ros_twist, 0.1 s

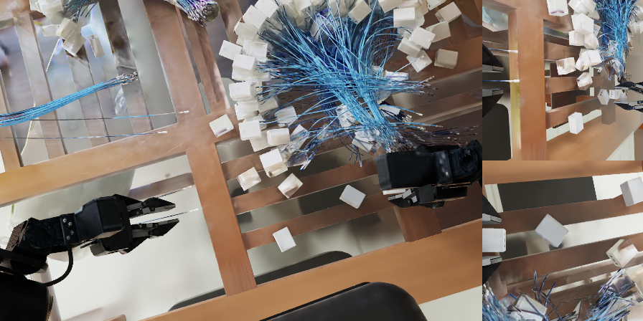R 222 -259 22, 8 33 -94, 98 -22 0, 35. L 293 109 19, -6 -82 -57, -100 8 -1, 18. Camera 191 16 909, 16 -6 -98, -32 -95 0

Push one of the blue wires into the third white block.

right_twist: {linear: {x: -0.002, y: -0.001, z: -0.011}, angular: {x: 0.00, y: 0.00, z: 0.00}}
right_gripper: {position: 0.025}
left_twist: {linear: {x: 0.000, y: 0.000, z: 0.000}, angular: {x: 0.00, y: 0.00, z: 0.00}}
left_gripper: {position: 0.005}
